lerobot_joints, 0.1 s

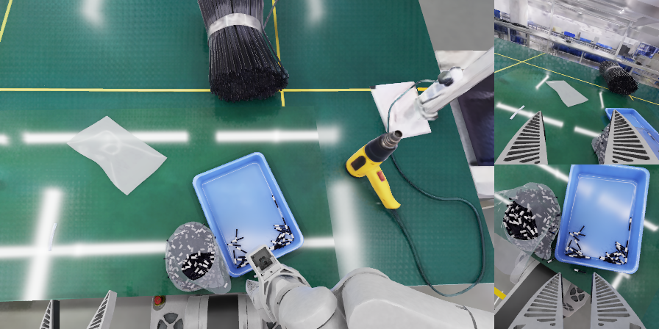R joints 20 -56 -102 -127 147 -46 -63, 382 -99 128, 13 11 -99, 53 -85 -3, 53. L joints 140 -18 -10 -167 -16 32 -12, 357 260 222, 93 0 -37, 12 -95 30, 119. Camera 423 -32 834, 32 -6 -95, -4 -100 5
{"right_j1.pos": 20.1, "right_j2.pos": -56.5, "right_j3.pos": -102.5, "right_j4.pos": -127.0, "right_j5.pos": 147.1, "right_j6.pos": -46.1, "right_j7.pos": -62.8, "right_grip.pos": 44, "left_j1.pos": 139.9, "left_j2.pos": -17.6, "left_j3.pos": -10.1, "left_j4.pos": -166.9, "left_j5.pos": -16.4, "left_j6.pos": 31.8, "left_j7.pos": -11.8, "left_grip.pos": 99}

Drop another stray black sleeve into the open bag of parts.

{"right_j1.pos": 22.1, "right_j2.pos": -50.8, "right_j3.pos": -110.3, "right_j4.pos": -122.6, "right_j5.pos": 149.2, "right_j6.pos": -38.8, "right_j7.pos": -63.2, "right_grip.pos": 45, "left_j1.pos": 139.9, "left_j2.pos": -17.6, "left_j3.pos": -10.1, "left_j4.pos": -166.9, "left_j5.pos": -16.4, "left_j6.pos": 31.8, "left_j7.pos": -11.8, "left_grip.pos": 99}
